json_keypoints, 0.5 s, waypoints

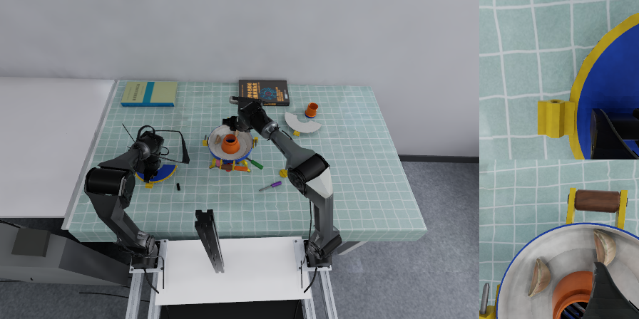R 437 -19 181, 43 16 -89, 2 -99 -17, 29. L 293 328 67, 0 26 -96, 100 -8 -2, 24. Camera -194 -8 968, 52 -2 -85, -1 -100 2
{"right": {"points": [384.8, -38.8, 287.2, 436.4, 5.0, 185.1, 437.6, -43.7, 176.8]}, "left": {"points": [292.8, 296.1, 183.0, 314.3, 326.2, 66.8, 270.9, 329.5, 67.8]}}

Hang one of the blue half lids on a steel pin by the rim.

{"right": {"points": [384.9, -38.9, 287.1, 436.6, 4.8, 185.0, 437.7, -43.7, 176.7]}, "left": {"points": [369.1, 288.8, 188.6, 390.8, 307.6, 71.7, 374.8, 319.7, 72.3]}}
